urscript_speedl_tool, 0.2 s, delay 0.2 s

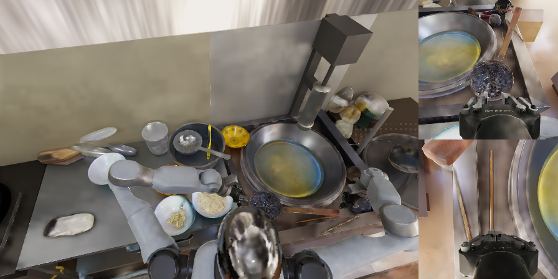R 735 1203 473, -11 99 -8, -17 6 98, 2. L 185 1062 474, 64 77 9, 13 0 -99, 31. Camera 1267, -1 77 63, 100 1 0

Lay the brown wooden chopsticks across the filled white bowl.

speedl(in_tool([-0.001, 0.000, 0.143, -0.01, 0.01, 0.00]), a=5) # right
rq_move(207) # right
speedl(in_tool([0.000, 0.000, 0.000, 0.00, 0.00, 0.00]), a=5) # left
rq_move(177) # left
